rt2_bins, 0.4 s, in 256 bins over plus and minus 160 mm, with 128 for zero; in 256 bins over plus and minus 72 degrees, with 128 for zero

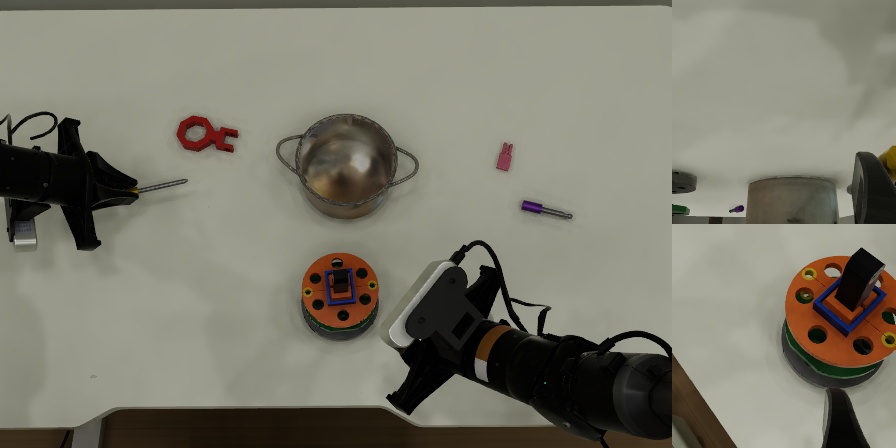R 195 -69 140, 41 58 -71, 81 -58 -1, 42. L 369 267 55, 20 -64 -75, 96 29 1, 11. Camera 6 -3 885, 37 1 -93, 3 -100 0

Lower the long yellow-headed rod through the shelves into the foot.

0 128 128 128 128 128 128 151 125 127 128 132 127 123 242
